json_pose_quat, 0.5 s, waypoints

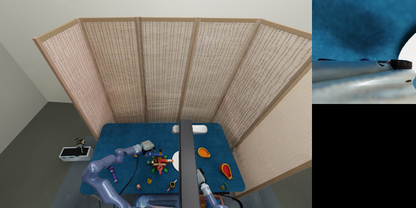R 337 -286 41, 33 -37 -87, 74 67 0, 21, tips -33 86 129, -31 129 131, -28 83 92, -42 84 79, -72 97 93. L 419 150 221, -40 -21 -89, 65 -75 -12, 36, tips 18 78 125, 15 136 127, 15 85 84, 29 85 71, 58 99 87. Camera -56 73 1302, 70 4 -72, 5 -100 0
{"right": {"position": [0.337, -0.286, 0.041], "rotation": [0.234, 0.392, 0.884, -0.104], "gripper": 0.021, "thumb": [-0.033, 0.086, 0.129], "index": [-0.031, 0.129, 0.131], "middle": [-0.028, 0.083, 0.092], "ring": [-0.042, 0.084, 0.079], "little": [-0.072, 0.097, 0.093]}, "left": {"position": [0.419, 0.150, 0.221], "rotation": [0.023, 0.906, 0.354, -0.232], "gripper": 0.036, "thumb": [0.018, 0.078, 0.125], "index": [0.015, 0.136, 0.127], "middle": [0.015, 0.085, 0.084], "ring": [0.029, 0.085, 0.071], "little": [0.058, 0.099, 0.087]}}

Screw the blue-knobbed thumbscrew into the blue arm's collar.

{"right": {"gripper": 0.000, "index": [-0.031, 0.129, 0.130]}, "left": {"position": [0.420, 0.150, 0.218], "rotation": [0.024, 0.906, 0.352, -0.234], "gripper": 0.000, "thumb": [0.018, 0.077, 0.125]}}
